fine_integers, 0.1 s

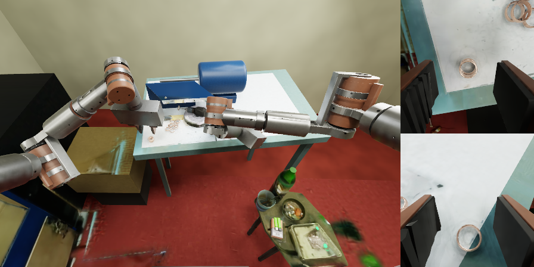R 643 -212 32, 52 -61 -59, -77 -64 -1, 39. L 620 192 68, 20 -1 -98, -9 -100 0, 40. Base. Head 0 49. Camera 152 -2 589, 65 0 -76, 0 -100 0
64297,-21156,3179,22737,-10676,11521,3917,61999,19231,6757,31182,-1390,3125,4047,0,0,0,-2,8486

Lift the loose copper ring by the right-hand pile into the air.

64192,-21122,2959,22756,-10683,11491,3944,62011,19243,6762,31185,-1408,3139,3977,0,0,1,-1,8463
